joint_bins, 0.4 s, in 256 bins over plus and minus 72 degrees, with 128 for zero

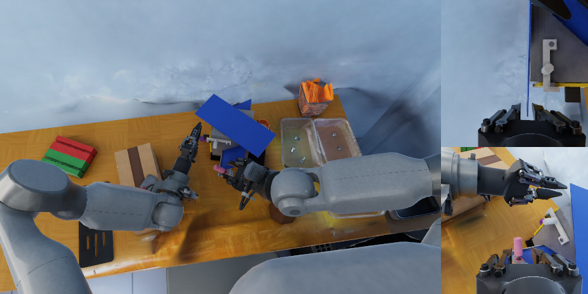R joints 38 40 -95 128 88 -27 32, 441 -27 142, 52 41 -75, 81 -52 27, 34. L joints 153 61 -66 -102 -32 34 -69, 580 40 177, 90 -44 0, 0 0 -100, 21. Camera 103 34 990, 44 -6 -90, -13 -99 0

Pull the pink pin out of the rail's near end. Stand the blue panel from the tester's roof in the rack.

127 129 128 126 128 129 128 98 128 129 128 130 127 127 130 56
